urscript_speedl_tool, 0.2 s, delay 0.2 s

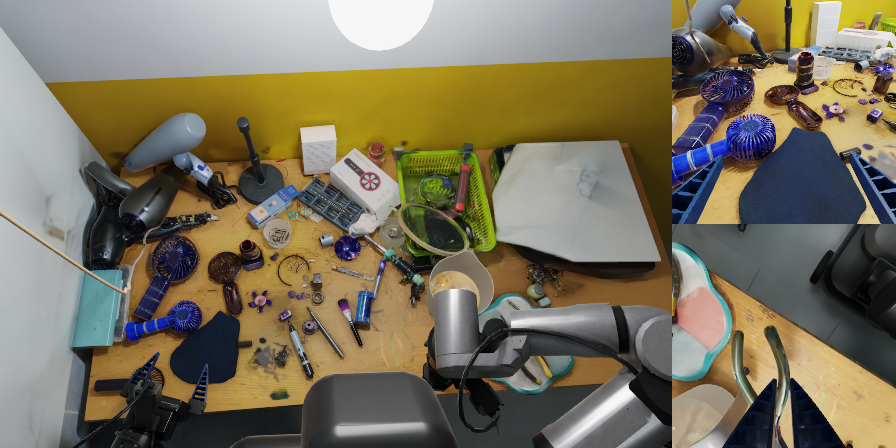R 236 981 144, 19 98 -5, -80 12 -59, 10. L -306 1007 157, 21 28 93, 97 0 -22, 101. Camera 1111, 1 90 43, 100 -1 0

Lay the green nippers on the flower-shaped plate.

speedl(in_tool([0.108, -0.091, 0.060, 0.01, 0.15, 0.08]), a=5) # right
rq_move(255) # right
speedl(in_tool([0.000, 0.000, 0.000, 0.00, 0.00, 0.00]), a=5) # left
rq_move(0) # left
